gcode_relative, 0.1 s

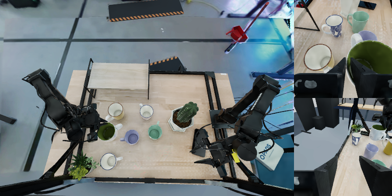R -236 -184 293, -30 86 -41, 94 34 4, 40. L -77 245 200, 16 -70 -70, -98 -19 -3, 8. Camera -253 21 932, 41 0 -91, 2 -100 0

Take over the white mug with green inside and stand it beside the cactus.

T1 G91 G1 X-0.6 Y7.8 Z2.4 A-0.9 B-0.2 C-0.8 S39.7
T2 G91 G1 X-2.6 Y-10.2 Z10.6 A0.0 B-0.2 C-1.1 S0.0
